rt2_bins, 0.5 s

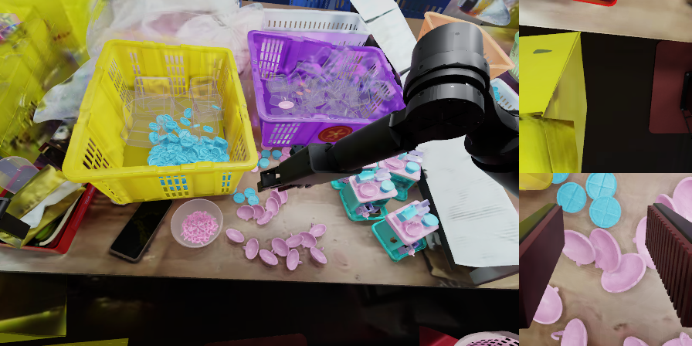R 476 -5 119, 32 30 -90, 14 -95 -27, 43. L 366 465 179, -2 -2 -100, 0 -100 2, 86. Camera 211 83 576, 55 -11 -83, -8 -99 8

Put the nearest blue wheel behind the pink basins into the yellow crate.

0 139 138 100 128 127 128 123 128 128 128 128 128 128 0
